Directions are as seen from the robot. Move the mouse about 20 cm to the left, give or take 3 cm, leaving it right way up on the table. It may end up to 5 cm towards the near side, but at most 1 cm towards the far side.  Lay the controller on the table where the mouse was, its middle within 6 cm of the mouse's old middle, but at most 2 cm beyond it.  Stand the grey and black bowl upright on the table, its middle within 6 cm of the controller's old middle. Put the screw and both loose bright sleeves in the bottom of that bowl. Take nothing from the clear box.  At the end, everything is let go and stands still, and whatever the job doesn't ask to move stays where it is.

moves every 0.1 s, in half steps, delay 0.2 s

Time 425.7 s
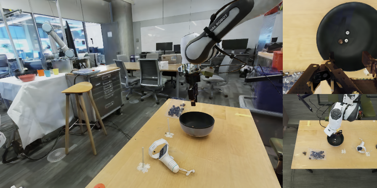C519 R568577421513599493451500413050e624452343

hold
hold
hold
hold
hold
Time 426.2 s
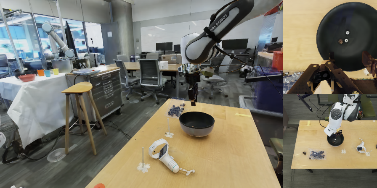C519 R568577421513599493451500413050e624452343

hold
hold
hold
hold
hold
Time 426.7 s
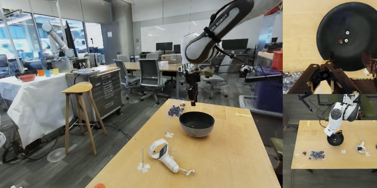C519 R568577421513599493451500413050e624452343

done
